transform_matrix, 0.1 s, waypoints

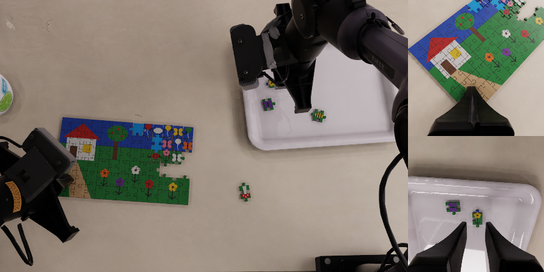R 328 -184 42, 0 1 -100, 99 17 1, 23. L 150 136 15, 33 -41 -85, -74 -67 3, 0. Camera -6 4 836, 28 -9 -96, 2 -100 9
right matrix: -0.171 0.985 0.004 0.328 0.985 0.171 0.005 -0.184 0.004 0.005 -1.000 0.042; gripper: 0.023
left matrix: 0.585 -0.739 0.333 0.150 -0.618 -0.673 -0.408 0.136 0.526 0.033 -0.850 0.015; gripper: 0.000

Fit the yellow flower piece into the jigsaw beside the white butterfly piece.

right matrix: -0.191 0.982 -0.004 0.329 0.982 0.191 -0.001 -0.186 -0.001 -0.004 -1.000 0.034; gripper: 0.022
left matrix: 0.590 -0.741 0.320 0.146 -0.631 -0.671 -0.390 0.141 0.504 0.029 -0.864 0.011
